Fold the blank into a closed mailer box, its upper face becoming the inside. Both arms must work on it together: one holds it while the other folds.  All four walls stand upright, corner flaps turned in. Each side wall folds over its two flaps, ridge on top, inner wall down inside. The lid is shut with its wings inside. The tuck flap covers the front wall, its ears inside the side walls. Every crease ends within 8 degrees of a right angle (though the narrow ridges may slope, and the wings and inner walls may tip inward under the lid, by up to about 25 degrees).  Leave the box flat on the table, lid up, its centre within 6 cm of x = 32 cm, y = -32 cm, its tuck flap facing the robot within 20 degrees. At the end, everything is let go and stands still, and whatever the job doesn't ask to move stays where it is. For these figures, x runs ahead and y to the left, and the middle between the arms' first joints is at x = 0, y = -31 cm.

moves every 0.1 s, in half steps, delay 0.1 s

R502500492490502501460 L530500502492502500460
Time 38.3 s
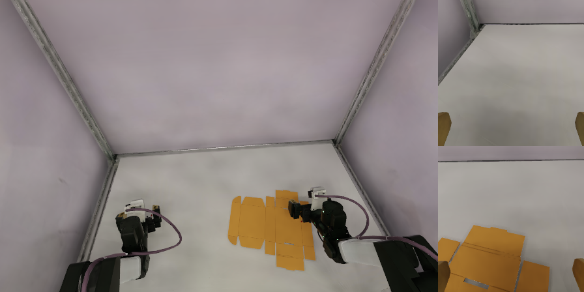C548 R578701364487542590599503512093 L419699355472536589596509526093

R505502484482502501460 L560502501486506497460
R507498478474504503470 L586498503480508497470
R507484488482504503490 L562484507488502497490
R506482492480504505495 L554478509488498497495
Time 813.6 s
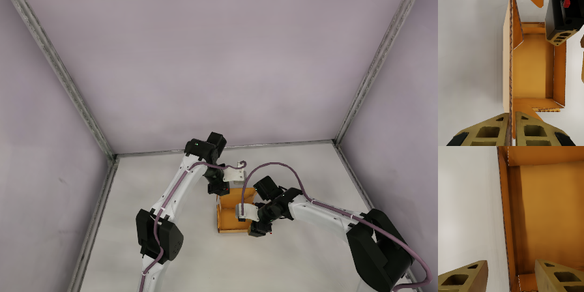C548 R521706340452588504505499600034 L503681361536593500503498400001

R489504485493492510500
R489498487495492510500
R489494487495492510500
R487490489495492510500
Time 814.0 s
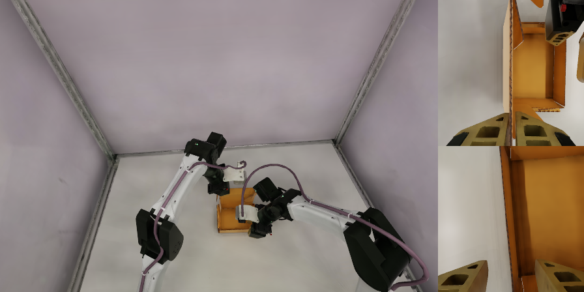C548 R522708339453588503505500600034 L503681361536593500503498400001

R487490489495492510500
R488492491495492510500
R490494493498494508500
R494496496
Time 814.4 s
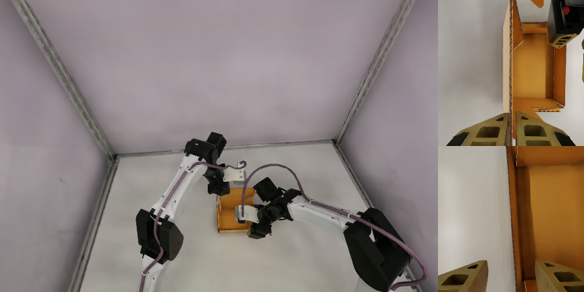C548 R521708338450587500502501600034 L503681361536593500503498400001

R496498498
hold
hold
hold
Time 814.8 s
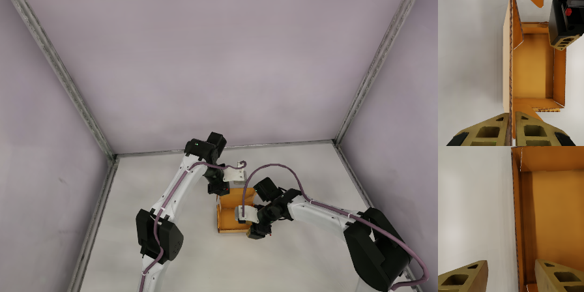C548 R520707338448586499501502600034 L503681361536593500503498400001

hold
R492512508496498498494
R483524511492494498494
R481532513492494500491
R483526511496496500494
R489510509500498502488
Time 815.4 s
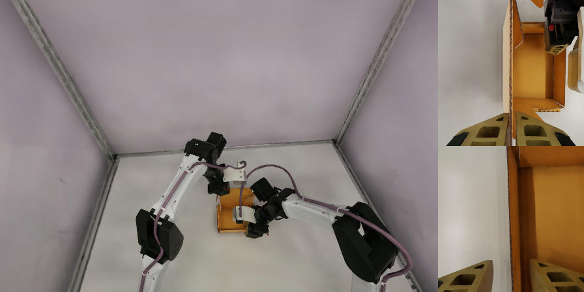C548 R519712339450586495499505600026 L503681361536593500503498400001

R489498513502500502491
R491496514502500502490
R493496512500500502494
R493496512500500502494
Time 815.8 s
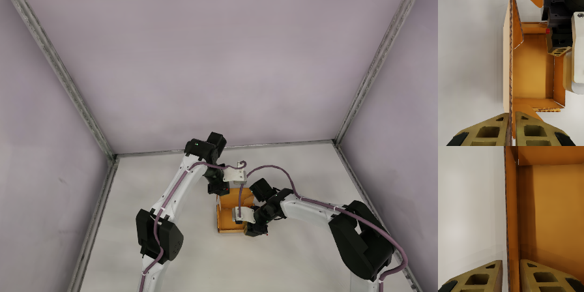C548 R518713339449586494499506600012 L502681361536593500503499400001

R495498512
R495498510
R496498508
R496498508
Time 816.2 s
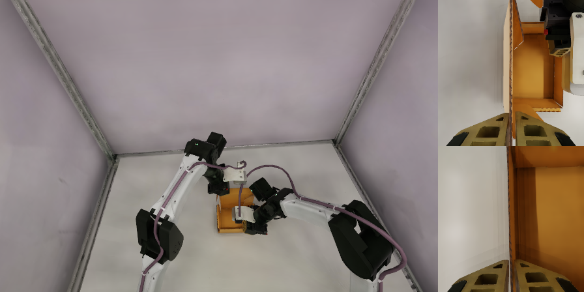C548 R518713340449586495498505600002 L502681361536593500503499400001

R496498508
R498500504500500500507
R498500500498500500508
R500500498498500500506
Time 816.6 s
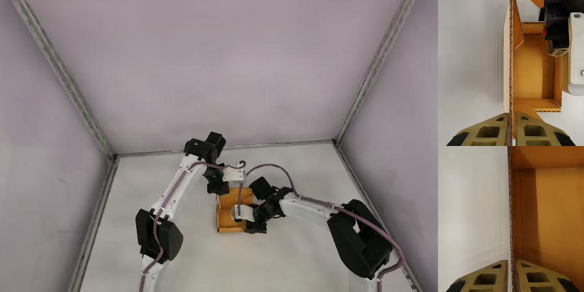C548 R517713341449586495499505600004 L502681361536593500504499400001

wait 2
R504502498
R504502498
R502500498500500498510
R502500498500500498510
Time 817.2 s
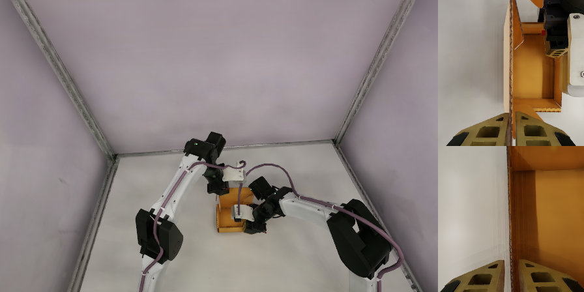C548 R517713341448585495498505600009 L502681361536593500504499400001

R502500498500500498505
hold
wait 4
R504486500
R508474500
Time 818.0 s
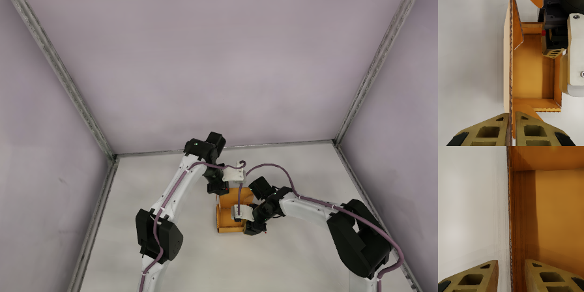C548 R517713341448585495498505600018 L502681361536593500504499400001

R512458501
R516444501
R518430501
R516416499506500502500
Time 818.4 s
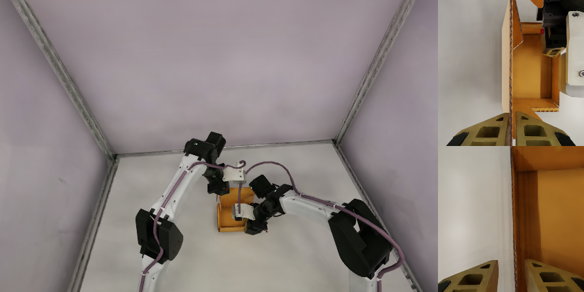C548 R518711341450586493499508600018 L503681361537593500504498400001

R510424499510510507522
R504440498512522509522
R504458498511532511512
R502474498509540511500
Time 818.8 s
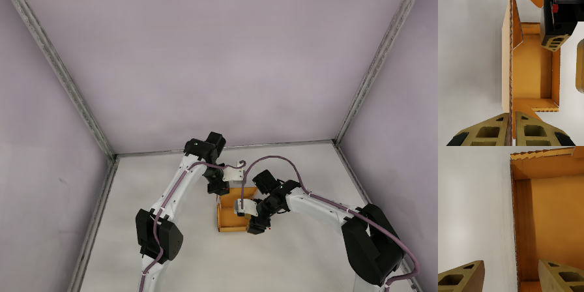C548 R520703340448586496503507600040 L503681361537593500504498400001

R496476508513546511500
R489470515519550515500
R483464517523552517500
R483460521525554517500
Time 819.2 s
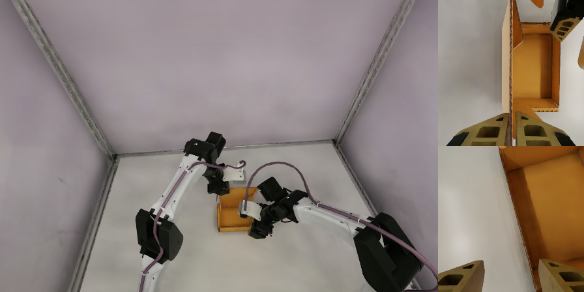C548 R522704338448585506523507597040 L503681361537593500504498400001

R483458527525556519500
R485456527525558519500
R487456527525558519500
R489454527527558521500
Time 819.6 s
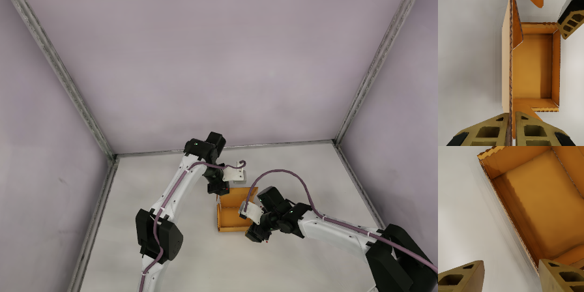C548 R522704337450583523545503589040 L502681361537593500504498400001

R489452527527560521500
R490452528527560523500
R490450528527562523500
R494450528529562524500
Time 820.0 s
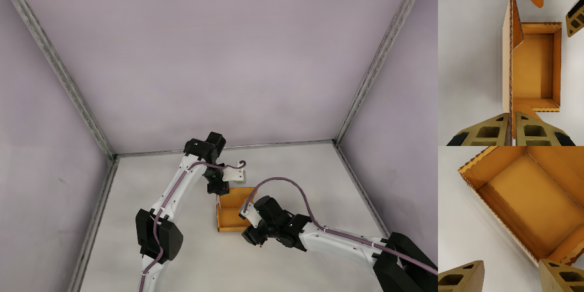C548 R521703337455581539565500576040 L502681361536593500504499400001

R496450528529562524511
R498448528531562522511
R500450530533560520505
R502456528535558518500
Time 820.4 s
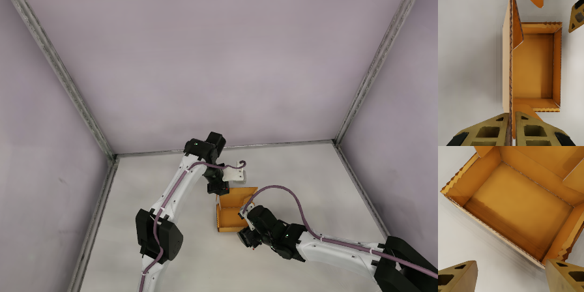C548 R520702338464576554581497558050 L502681361536593500504499400001

R506462528535556516500
R508472528533556514500
R509480527534558510500
R509480525534558510500
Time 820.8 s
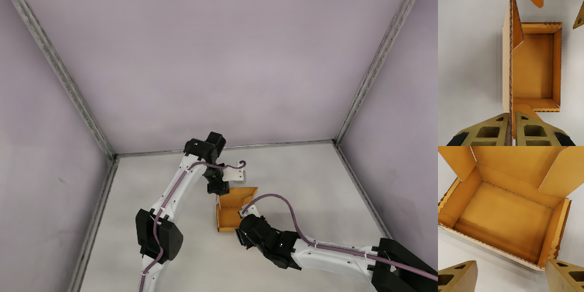C548 R520701339477570568592493539050 L502681361536593500504499400001

R503470526537558512500
R500460528539560514500
R505460526537560512500
R511466519536560510500
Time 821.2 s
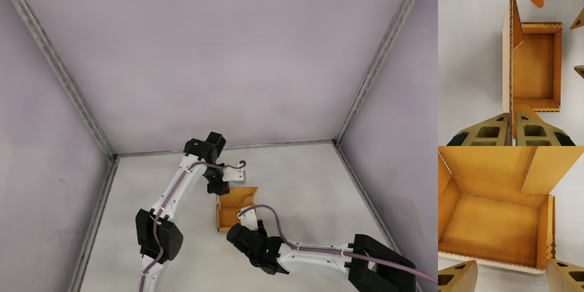C548 R519702341493562579598490517050 L502681361536593500504499400001

R519472513534556506500
R524476509532554504500
R524478505530548500500
R524478503528544500500
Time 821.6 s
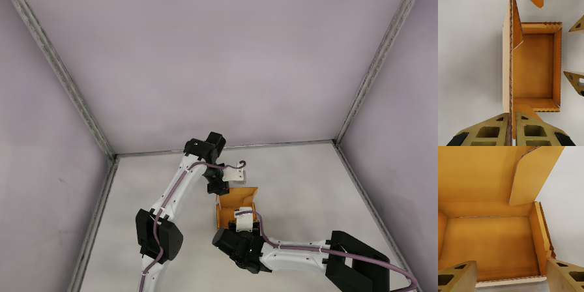C548 R518701343509554584600492495050 L502681361536593500504499400001

R522478499526540497500
R524478497526536495500
R522480497524532495500
R524480495524528493500
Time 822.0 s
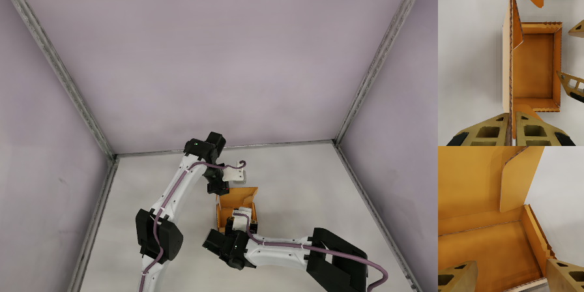C548 R518701344525549584597495474050 L502681361536593500504499400001

R520478495524526493500
R518478495523524491500
R516478495523522491500
R518478493523520489500
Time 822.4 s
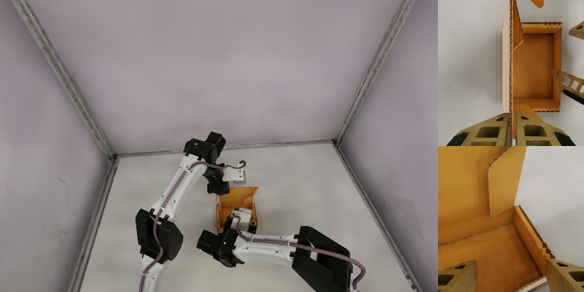C548 R518701345535545582592498462050 L502681361536593500504499400001

R518476493521518489500
R518476493521516487500
R516474493519510487500
R514474493517504487500
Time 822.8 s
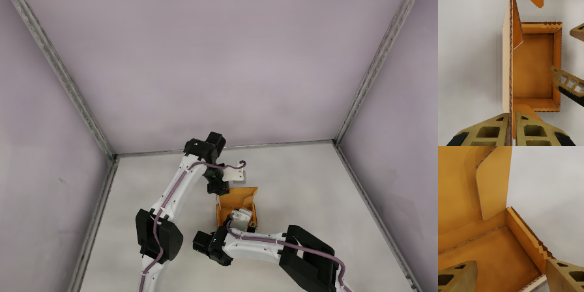C548 R519702345544543579588500452050 L502681361536593500504499400001

R512476509515500487500
R505478524515496487500
R502482534513496487500
R500484530513496489500
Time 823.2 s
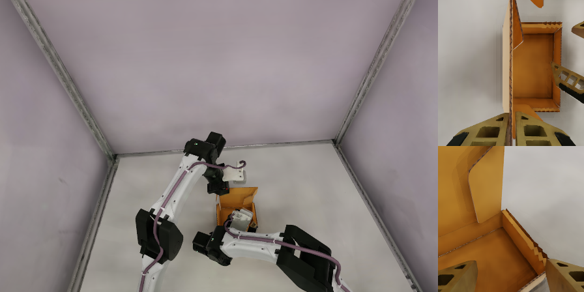C548 R520702344546541579587499450050 L502681361536593500504499400001

R500484534515496491500
R498484532515496491500
R496484532514496493500
R498484532514498493500
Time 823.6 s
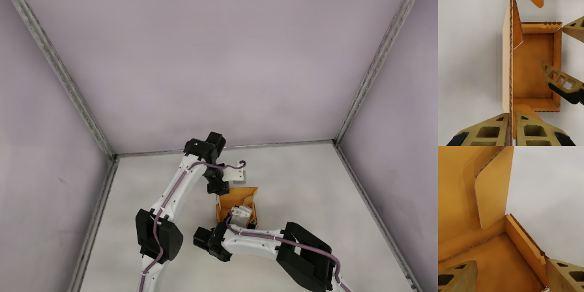C548 R520702348546541579587498451050 L502681361536593500504499400001

R498484532514498493500
R496484532516498493500
R499484526516498493500
R497482522516498493500
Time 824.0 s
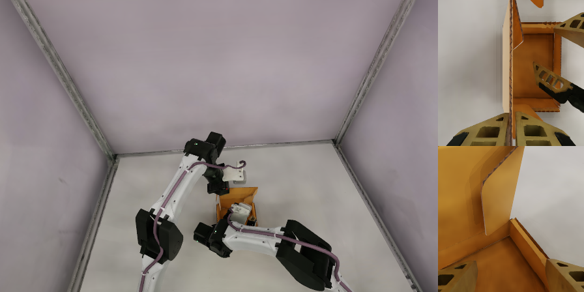C548 R520703351546541579587497451050 L502681361536593500504499400001

R499482516514498493500
R499480514514498493500
R501480514514498493500
R501480514516500493500
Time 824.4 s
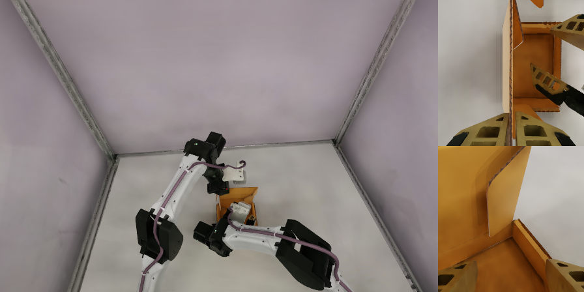C548 R519703352545541579587497452050 L502681361536593500504499400001

R503482512514500495500
R504486508510500495500
R502490504508500496500
R502494502
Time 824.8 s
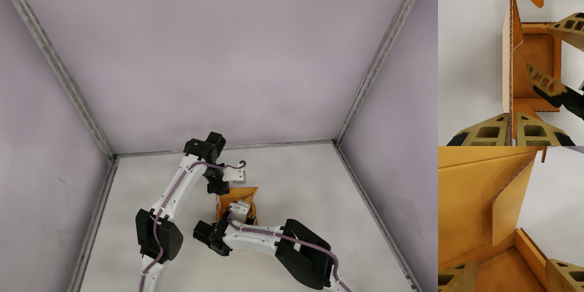C548 R519701353546536581588498452050 L502681361536593500504499400001

hold
hold
R500504498
R500506498
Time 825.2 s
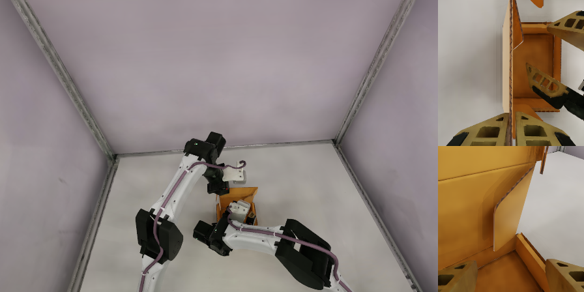C548 R519700353546534582588498452050 L502681361536593500504499400001

R500504498
R500504498
R500504498
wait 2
R505502514
R508502530
R514502535
R520502531
R519498517
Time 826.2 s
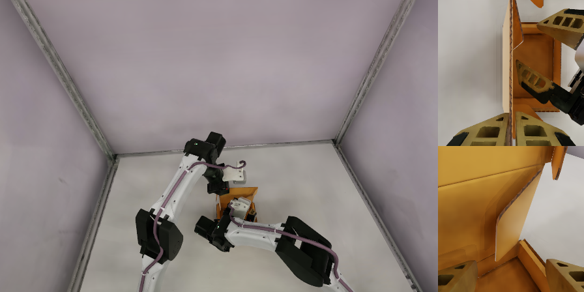C548 R520701357547534582587498451050 L502681361536593500504499400001

R516492509
R516482503
R516472503502498508500
R512464499503498510500
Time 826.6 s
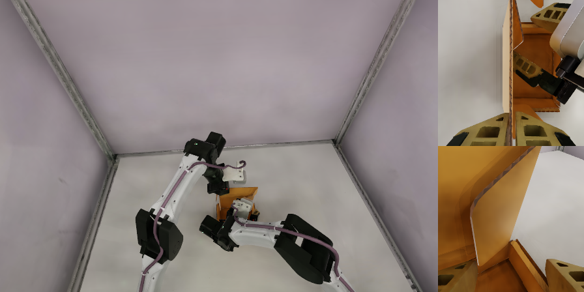C548 R525706358548534581587492451050 L502681361536593500504499400001

R508458496505500512500
R507460490503500512500
R507464486503500510500
R511466485503500510500
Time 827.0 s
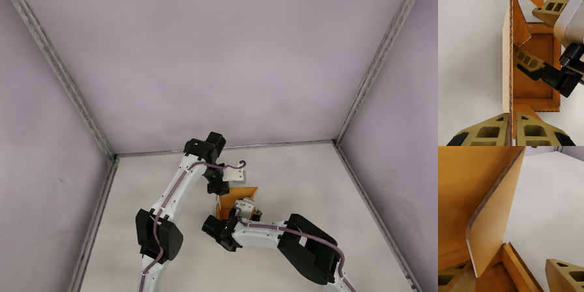C548 R526705358548534581587493451050 L502681361536593500504499400001

R513466483503498510500
R513466483503498510500
R511466485503498512500
R507466488505500512500
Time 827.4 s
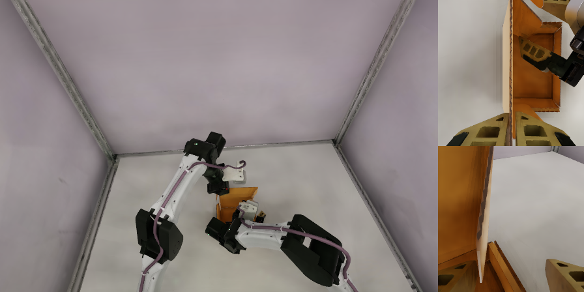C548 R530705356549534581587492451050 L502681361536593500504499400001

R509468488505500512500
R509468490505500512500
R511468491505500512500
R502466494505498514500
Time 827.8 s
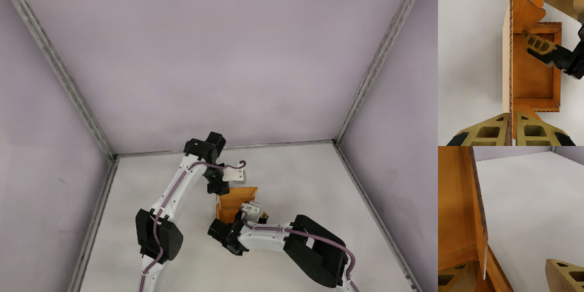C548 R532705354549534581587491451050 L502681361536593500504499400001

R498466496505498514500
R494468496505498512500
R494470498503498512500
R486470493503498510500
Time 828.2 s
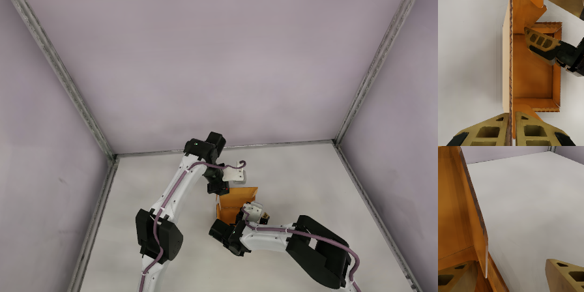C548 R532704354548534581587493451050 L502681361536593500504499400001

R478470491503498510500
R471466478502498508500
R464460464502498508500
R470456466502494504500
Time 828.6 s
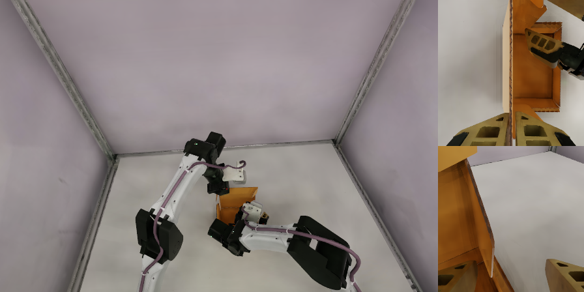C548 R531703354548534581587496451050 L502681361536593500504499400001

R487462475500492500500
R503462486500490496500
R506454492502486496500
R500448498504484500500
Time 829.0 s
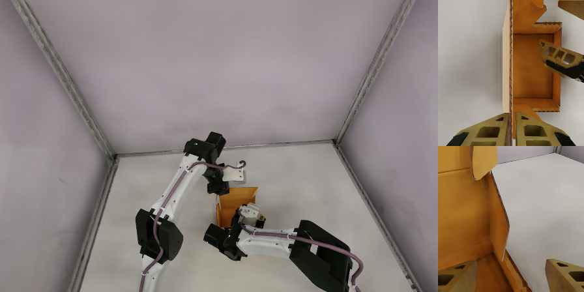C548 R528699350544534583589496454050 L502681361536593500504499400001

R492446502508484502500
R488446503508484502500
R490450503508482502500
R490448503510482503500
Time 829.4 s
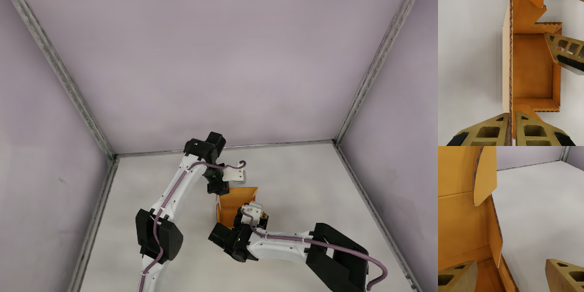C548 R529694350538533586592495461050 L502681361536593500504499400001

R488446503510482503500
R486444505510482505500
R486444505510482505500
R488446505510482507500
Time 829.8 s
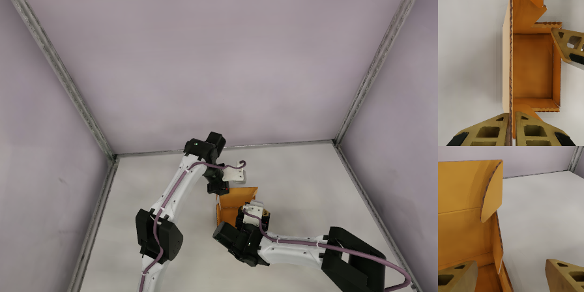C548 R529690350532530590595493469050 L502681361536593500504499400001

R484446505508480506500
R484456505506484508500
R482468505504488508500
R485476513503492510500
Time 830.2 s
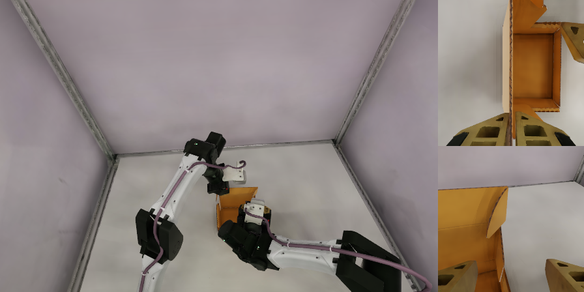C548 R528685350526527593596493475050 L502681361536593500504499400001

R491484520501492510500
R494486528501494510500
R496488532501494510500
R505488526501494510500
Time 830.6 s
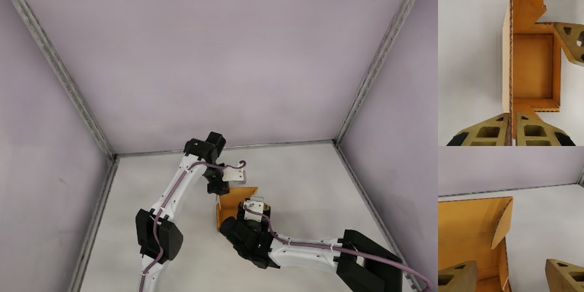C548 R528684352525526593597493476050 L502681361536593500504499400001

R509490519502494508500
R509492513500494508500
R508484506501494510500
R506478504503494512500
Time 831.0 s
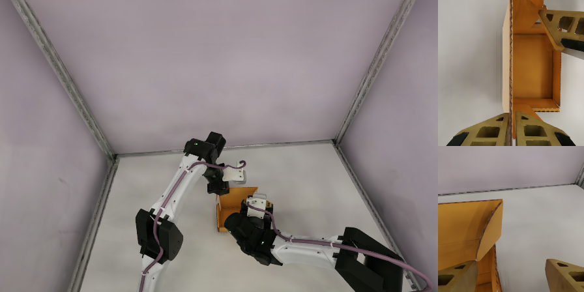C548 R531685355526527593596491475050 L502681361536593500504499400001

R508476502503494512500
R508476504503494512500
R508478504503494514500
R508478502503494514500
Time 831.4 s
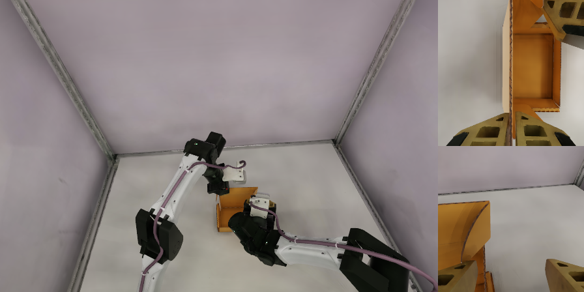C548 R534685355526527593597491475050 L502681361536593500504499400001

R504480502503494512500
R498478504503494512500
R494480504505494512500
R492480506505494512500
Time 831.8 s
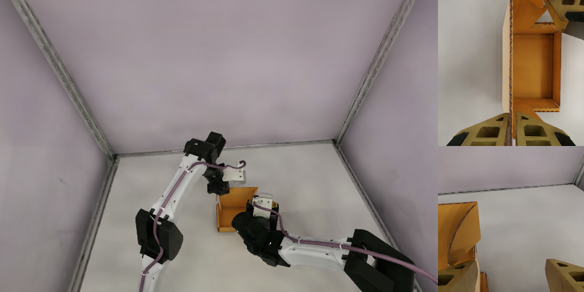C548 R536685354526527593597491476050 L502681361536593500504499400001

R492480504503494512500
R492478506503494512500
R494480504503496512500
R496488504504498508500
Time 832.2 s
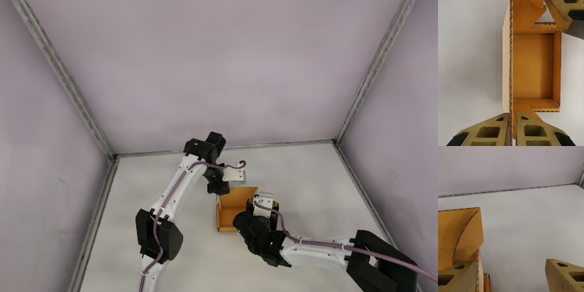C548 R535684354524527593597493477050 L502681361536593500504499400001

R496498500
R498504500
R500504500
hold
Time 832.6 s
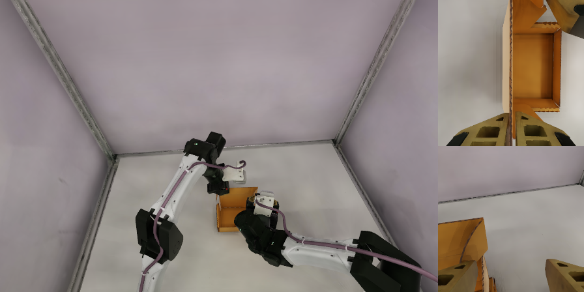C548 R535682355522526594597498478050 L502681361536593500504499400001

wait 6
R496504492
R493504486
R481504485
R471504484
R461502488
R458502494
R470502504
